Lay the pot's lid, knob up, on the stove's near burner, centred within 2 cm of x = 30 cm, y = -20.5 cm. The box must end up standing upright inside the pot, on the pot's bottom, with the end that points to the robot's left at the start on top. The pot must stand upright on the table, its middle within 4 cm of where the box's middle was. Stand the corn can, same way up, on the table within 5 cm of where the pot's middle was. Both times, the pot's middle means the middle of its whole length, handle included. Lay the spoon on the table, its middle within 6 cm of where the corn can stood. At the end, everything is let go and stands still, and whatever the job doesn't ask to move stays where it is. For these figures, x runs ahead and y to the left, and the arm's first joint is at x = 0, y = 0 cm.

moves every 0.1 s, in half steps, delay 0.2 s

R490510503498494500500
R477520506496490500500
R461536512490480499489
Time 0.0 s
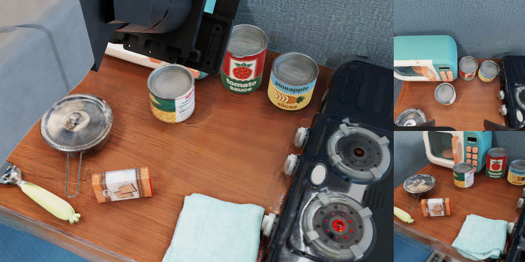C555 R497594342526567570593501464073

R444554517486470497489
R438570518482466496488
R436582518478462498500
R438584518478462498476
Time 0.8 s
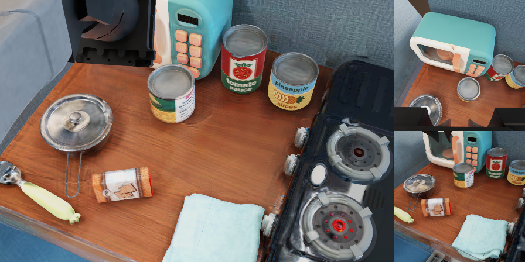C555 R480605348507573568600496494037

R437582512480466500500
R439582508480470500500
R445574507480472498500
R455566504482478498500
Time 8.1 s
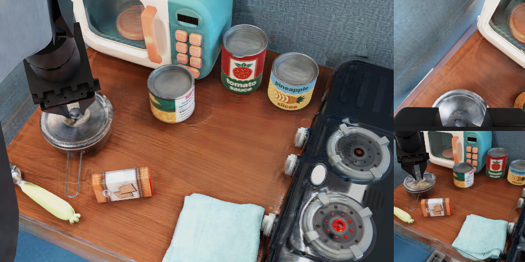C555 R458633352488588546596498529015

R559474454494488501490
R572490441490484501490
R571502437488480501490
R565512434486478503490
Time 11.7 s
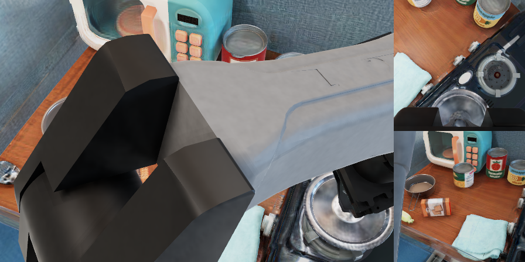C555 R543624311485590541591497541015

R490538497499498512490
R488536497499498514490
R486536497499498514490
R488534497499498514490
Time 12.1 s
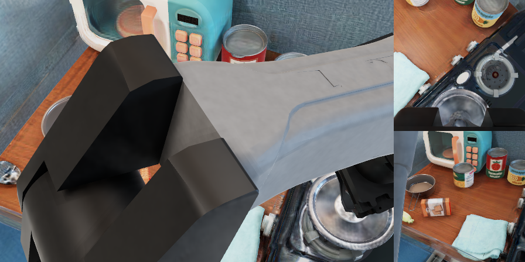C555 R544625311486590541591496541015

R488534497499498514490
R488530497499498512490
R490518497499500508490
R494504499
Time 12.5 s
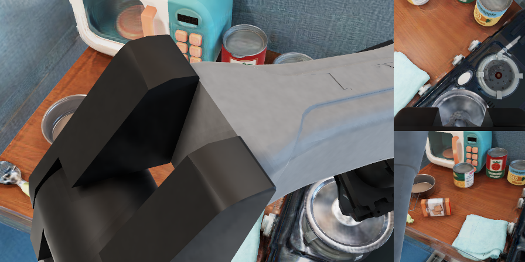C555 R543629311482590540591500542015

R498496500
hold
hold
hold
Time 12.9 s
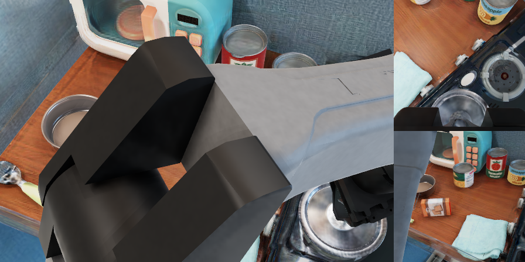C555 R542630311480589541591501542014

R498498500500500500522
R498498500500500500522
R500498500500500500521
hold
hold
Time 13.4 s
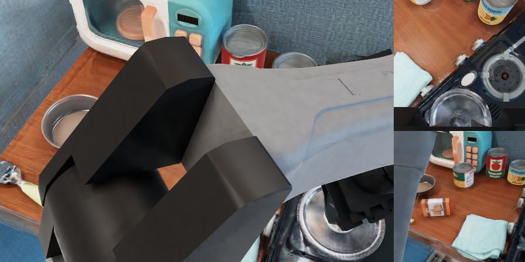C555 R542630311480589541591502542038

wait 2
R500480504503498494500
R497462508505496488500
R483448512506486477500
R470436519505476464500
R452446519500466458500
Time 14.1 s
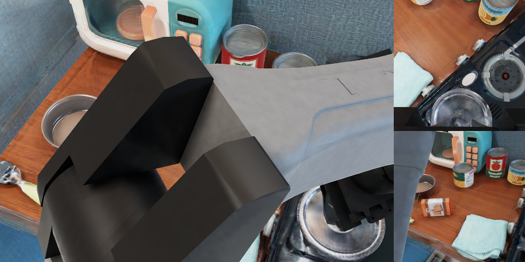C555 R542628311481589541591499542036

R446464521492460455500
R442488516488460459500
R441500512486460460500
R439502512486462460500
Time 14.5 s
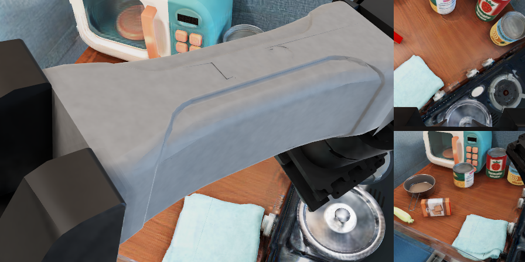C555 R530621314489592539579484559036

R436500514486462460500
R438500516488462461500
R438500516488464461500
R438504516490464461500
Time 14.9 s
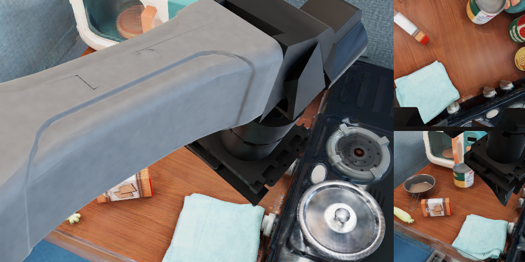C555 R516622317495595530560479577036

R438504516490466461500
R440502516492468461500
R440502518494470461500
R440502520496472461500
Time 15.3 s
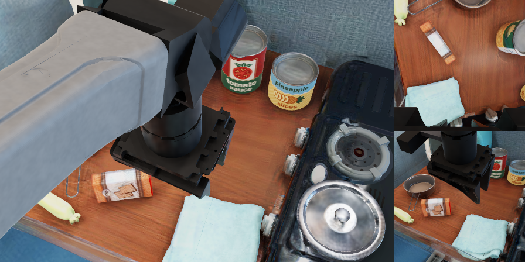C555 R502624319502597524535477591036

R438502520498472464500
R440502520499474466500
R448500519501476470500
R466498515504486476500
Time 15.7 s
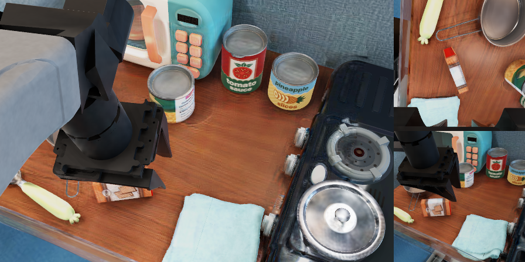C555 R488626322512597521510478597036

R475500514504490478500
R477502512504492482500
R477504510502490482500
R479506510501492486500
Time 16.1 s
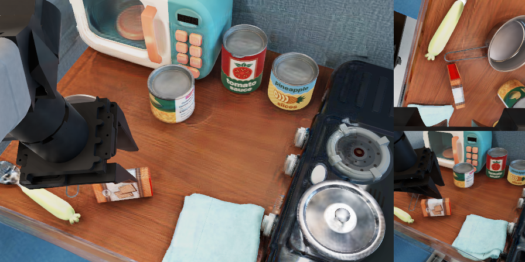C555 R481626324518596523496478597036

R485508507499494488500
R493506505501498490500
R493506505501498490500
R493506505501498490500
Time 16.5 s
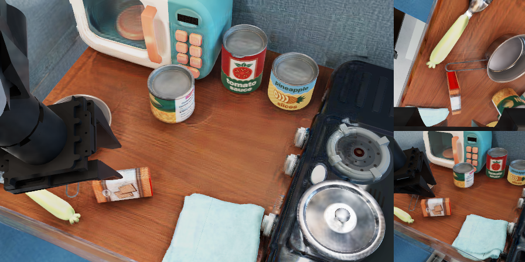C555 R477626325521595523488479597036

R489508505501498492500
R487508507501496492500
R491506505503498492500
R498506504503500494500
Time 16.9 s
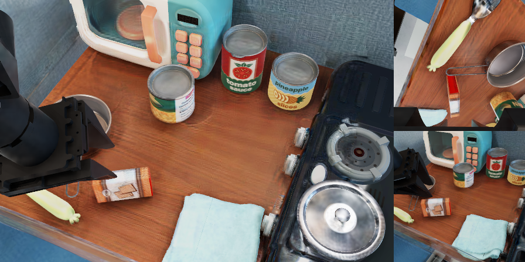C555 R475627326522595523485480597036

R502504502503502494500
R504504502503504494500
R504504502503504494500
R504504502502504496500
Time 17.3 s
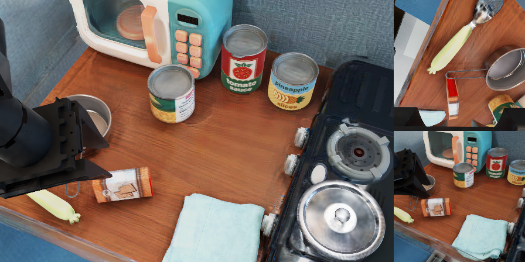C555 R474627326522595523483480597036

R504504502
hold
hold
hold
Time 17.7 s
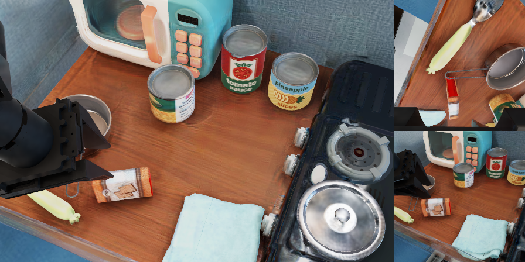C555 R474628326524594524484480597036

hold
hold
R500514498492500497500
R498528496486500497500
R498542496480500496500
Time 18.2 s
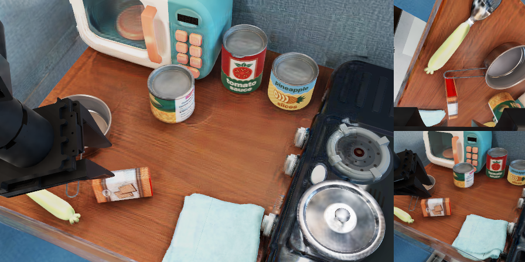C555 R475628327525594523485480597036

R498542496480500496500
R498534496484500496500
R498528498488500497500
R498522500492500499500
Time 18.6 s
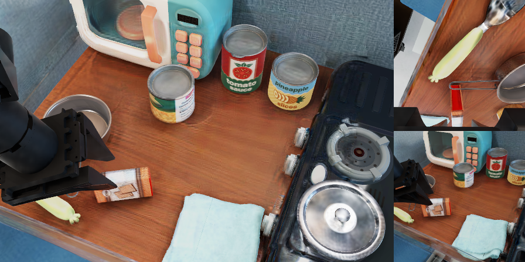C555 R475635325528595512484492598036

R498520500492500499500
R498518500492500499500
R498514500494502499500
R498514500494502499500
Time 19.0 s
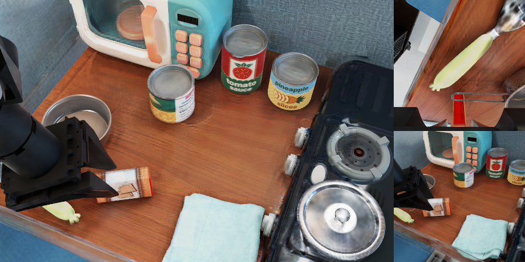C555 R475639325529595507484497599036

R498512502494500499500
R498510504
R498504504
R495498506
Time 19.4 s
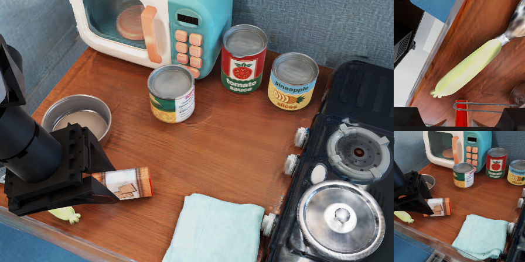C555 R475641324530595503485502599036

R497496506
R497496506
R497496506
R497496506
R497496506
R498496504
R497496506
R498498504
R498498504
hold
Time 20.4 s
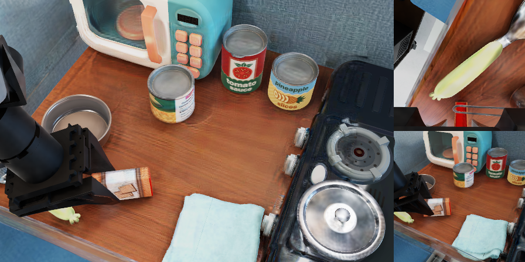C555 R475641325530595503485501599036

hold
R498500500498500500463
R498500498498500500463
R498500498498500500478
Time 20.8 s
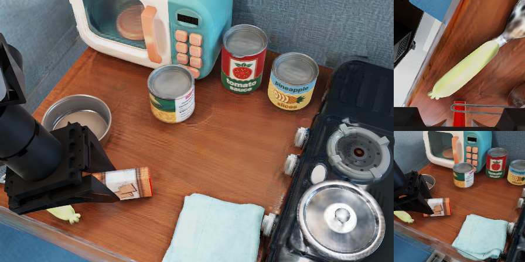C555 R475641325530595504485501599022

R500502496498500500485
R500502496498500500485
R500502496498500500485
R502486496503506506490
R504470496507512515490
R498452498513518527490
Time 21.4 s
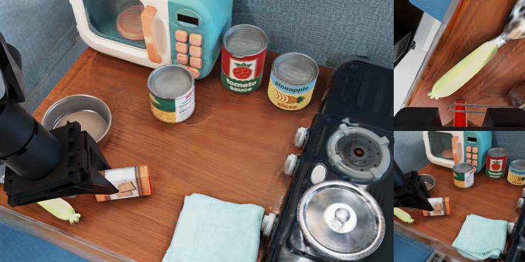C555 R474641325530595503485502599015

R494438501519526536490
R485440509522528542490
R477452512522530544490
R472462515522530544490
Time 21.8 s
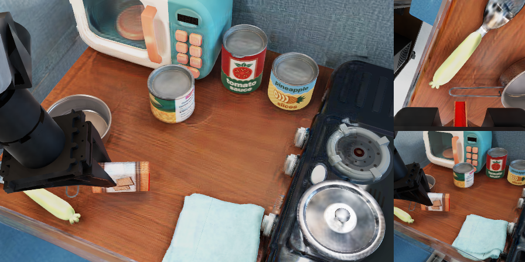C555 R474634326516598508495493600015

R472464521524532545490
R473460530528532545490
R474456538530534545490
R471456545532534545490
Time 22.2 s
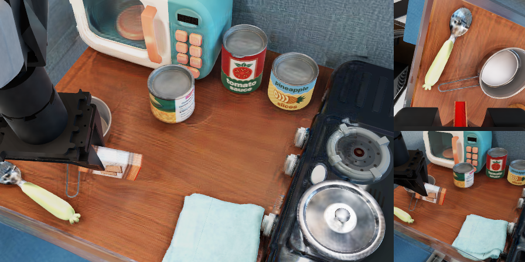C555 R471630329498599515512485598015

R469456549534534545490
R469456553536534544490
R471454553536534544490
R472454558536534544490
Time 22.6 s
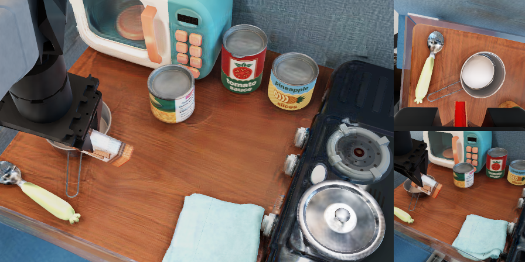C555 R467626334482594528531479592015

R472456558536534546490
R474458558536534546490
R473462554536534546490
R475466550534532545490
